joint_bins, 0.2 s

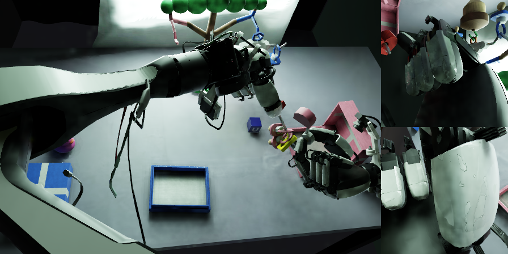R joints -71 -57 64 123 -75 5, 322 -118 164, 75 63 21, 58 -78 25, 9, tips 16 89 75, 15 53 79, 21 74 13, 40 72 5, 56 71 -7. L joints 9 -72 54 43 35 -29, 386 -56 185, -36 -81 -47, 92 -21 -34, 30, tips 26 -97 78, 27 -41 81, 20 -73 15, 36 -72 4, 53 -71 -8. Camera -5 209 702, 54 -14 -83, -9 -99 11

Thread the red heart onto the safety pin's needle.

128 128 128 128 128 128 0 128 128 128 128 128 128 128 128 128 128 128 128 128 128 128 131 126 128 134 128 121 0 128 128 128 128 128 128 128 128 128 128 128 128 128 128 128
